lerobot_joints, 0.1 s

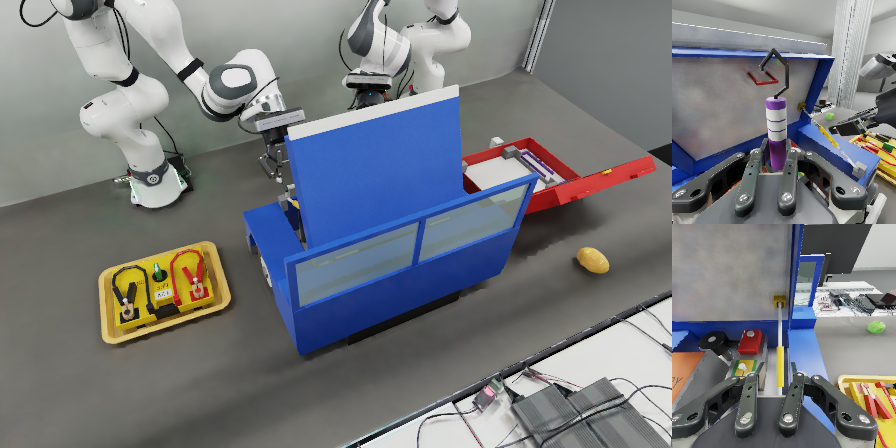R joints 21 -10 19 -140 -72 151 101, 475 -190 306, 75 0 -66, 0 -100 0, 42. L joints -17 0 -34 -129 141 149 -147, 460 18 357, 83 -51 -23, -53 -85 -4, 28. Camera 1335 -459 1077, -64 29 -71, 41 91 0
{"right_j1.pos": 20.7, "right_j2.pos": -9.5, "right_j3.pos": 19.3, "right_j4.pos": -139.5, "right_j5.pos": -71.7, "right_j6.pos": 150.8, "right_j7.pos": 101.0, "right_grip.pos": 49, "left_j1.pos": -16.6, "left_j2.pos": 0.3, "left_j3.pos": -33.9, "left_j4.pos": -129.4, "left_j5.pos": 141.2, "left_j6.pos": 149.0, "left_j7.pos": -147.3, "left_grip.pos": 33}

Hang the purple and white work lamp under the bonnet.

{"right_j1.pos": 20.7, "right_j2.pos": -9.5, "right_j3.pos": 19.3, "right_j4.pos": -139.5, "right_j5.pos": -71.7, "right_j6.pos": 150.8, "right_j7.pos": 101.0, "right_grip.pos": 50, "left_j1.pos": -17.1, "left_j2.pos": 4.7, "left_j3.pos": -34.3, "left_j4.pos": -125.8, "left_j5.pos": 142.1, "left_j6.pos": 147.9, "left_j7.pos": -148.5, "left_grip.pos": 0}
